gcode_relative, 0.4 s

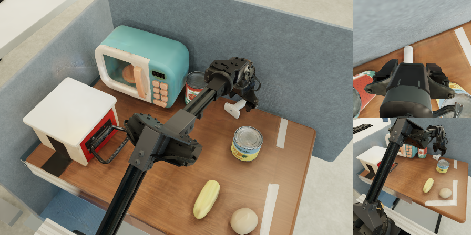R 519 -53 54, 34 -3 -94, -31 -95 -8, 48. Camera 21 -146 596, 54 30 -78, 48 -88 0

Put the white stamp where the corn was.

G91 G1 X0.0 Y-0.1 Z-0.1 A0.0 B0.0 C0.0 S48.4
